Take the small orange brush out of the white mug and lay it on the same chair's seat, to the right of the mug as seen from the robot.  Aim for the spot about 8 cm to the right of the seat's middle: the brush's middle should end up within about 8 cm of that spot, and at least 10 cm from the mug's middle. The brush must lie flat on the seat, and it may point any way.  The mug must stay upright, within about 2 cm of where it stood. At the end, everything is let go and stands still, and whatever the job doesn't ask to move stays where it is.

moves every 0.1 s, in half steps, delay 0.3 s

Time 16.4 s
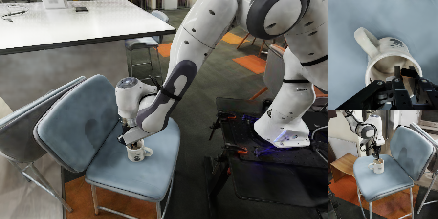C542 R471657360498600500414498449016e558513364

R539436506503500493490
R538468508503500493490
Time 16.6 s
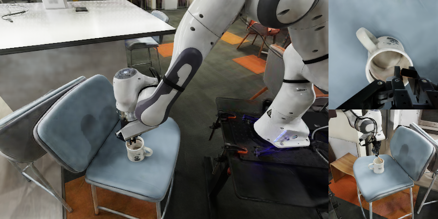C542 R471648359497600499414497449016e562507364

R537488511505500493490
R532494512505500493490
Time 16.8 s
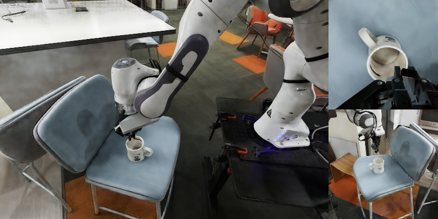C542 R471640358497600498414497449016e565503364

R528490512505500493490
R524488510504500495490
